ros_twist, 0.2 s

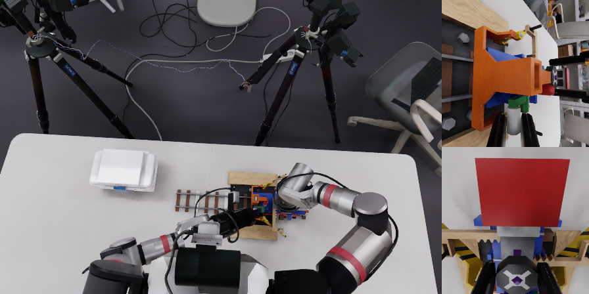R 329 -246 116, 0 0 -100, -100 1 0, 42. L 275 -138 98, 41 -74 -54, -2 -60 80, 13. Camera 46 -34 1358, 37 2 -93, 5 -100 -1

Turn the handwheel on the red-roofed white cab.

right_twist: {linear: {x: 0.000, y: 0.000, z: 0.000}, angular: {x: 0.00, y: 0.00, z: 0.00}}
right_gripper: {position: 0.031}
left_twist: {linear: {x: 0.001, y: 0.005, z: -0.020}, angular: {x: -0.01, y: -0.01, z: 0.00}}
left_gripper: {position: 0.007}
